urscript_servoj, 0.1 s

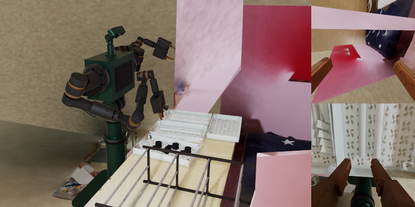R joints 152 -114 22 92 47 -118 -88, 328 8 78, 20 9 -98, 6 -99 -8, 24. L joints 16 -42 73 152 51 63 34, 254 497 373, 94 1 -35, -35 2 -94, 72. Camera 897 -1678 814, -32 88 -34, 94 34 0
servoj([2.6560, -1.9879, 0.3823, 1.6004, 0.8204, -2.0559, -1.5334]) # right
rq_move(169) # right
servoj([0.2821, -0.7394, 1.2725, 2.6582, 0.8857, 1.1013, 0.5922]) # left
rq_move(0) # left

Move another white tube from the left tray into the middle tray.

servoj([2.6596, -1.9968, 0.3813, 1.5810, 0.8216, -2.0517, -1.5331]) # right
rq_move(171) # right
rq_move(3) # left
